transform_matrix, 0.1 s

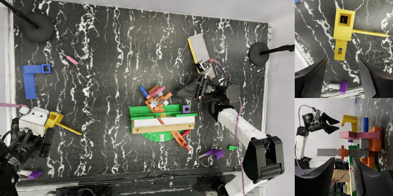R 446 -63 84, 20 98 -1, 1 -1 -100, 32. L 294 423 129, 33 -11 -94, -34 -94 -1, 55. Camera 458 179 723, -6 -18 -98, 2 -98 18
right matrix: 0.979 0.010 0.204 0.446 -0.204 -0.011 0.979 -0.063 0.012 -1.000 -0.008 0.084; gripper: 0.032
left matrix: 0.882 -0.335 0.330 0.294 -0.318 -0.942 -0.106 0.423 0.347 -0.012 -0.938 0.129; gripper: 0.055

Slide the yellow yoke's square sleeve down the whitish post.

right matrix: 0.979 0.010 0.202 0.446 -0.202 -0.013 0.979 -0.063 0.012 -1.000 -0.010 0.084
left matrix: 0.789 -0.455 0.413 0.317 -0.403 -0.891 -0.212 0.416 0.464 0.001 -0.886 0.106; gripper: 0.056
